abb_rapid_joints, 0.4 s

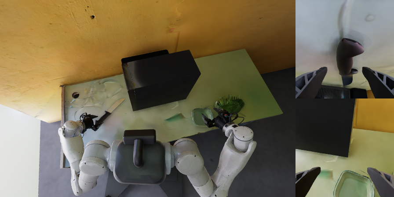R joints -132 -64 166 -131 19 48 78, 248 -395 268, 74 33 -59, 41 -91 -1, 82. L joints 118 -65 -126 -110 -167 -22 79, 290 332 42, 47 -45 -76, 69 72 0, 62. Camera -47 -40 1197, 39 1 -92, -2 -100 -2
T_ROB_R: MoveAbsJ [-132.5,-63.5,165.6,-130.7,19.1,48.2,77.7], vmax, fine, tool0;
T_ROB_R: g_MoveTo 82.4;
T_ROB_L: MoveAbsJ [117.8,-65.5,-126.3,-109.7,-166.6,-22.2,78.7], vmax, fine, tool0;
T_ROB_L: g_MoveTo 62.2;

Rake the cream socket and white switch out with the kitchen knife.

T_ROB_L: MoveAbsJ [117.4,-65.7,-125.3,-108.4,-166.1,-21.3,77.9], vmax, fine, tool0;
T_ROB_L: g_MoveTo 60.8;
